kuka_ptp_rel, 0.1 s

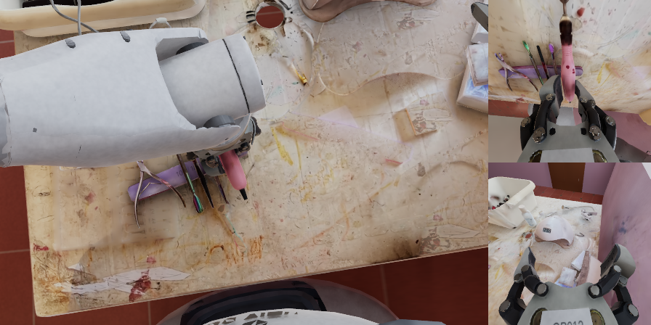R joints -107 -59 119 -127 -44 -15 49, 455 -344 194, 93 25 -29, 26 -97 -1, 126. L joints -11 -81 32 -94 -100 56 -2, 353 20 45, 0 1 -100, 23 -97 -1, 22. Camera 143 -20 859, 23 2 -97, -15 -99 -6

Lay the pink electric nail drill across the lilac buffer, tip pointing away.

L: PTP_REL {A1 -0.19, A2 0.17, A3 0.04, A4 -0.21, A5 -0.16, A6 -0.06, A7 0.06}
L: GRIP(10.3)
